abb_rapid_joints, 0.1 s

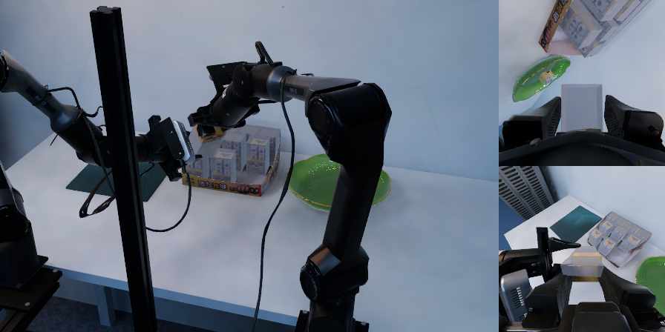R joints 44 82 -64 4 29 -2, 286 0 243, 45 53 -72, 71 -70 -7, 39. L joints -49 84 -25 -26 -40 55, 296 52 183, 80 -49 -34, 59 53 61, 47. Camera -732 -358 803, 82 23 -52, 26 -96 0
T_ROB_R: MoveAbsJ [44.0,82.4,-63.8,3.8,29.3,-1.8], vmax, fine, tool0;
T_ROB_R: g_MoveTo 38.9;
T_ROB_L: MoveAbsJ [-48.5,84.5,-25.2,-26.1,-39.8,54.8], vmax, fine, tool0;
T_ROB_L: g_MoveTo 46.7;

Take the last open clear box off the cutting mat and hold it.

T_ROB_R: MoveAbsJ [43.8,82.6,-63.8,3.9,29.0,-2.0], vmax, fine, tool0;
T_ROB_R: g_MoveTo 50.6;
T_ROB_L: MoveAbsJ [-48.6,84.4,-25.1,-25.0,-39.8,54.6], vmax, fine, tool0;
T_ROB_L: g_MoveTo 36.6;
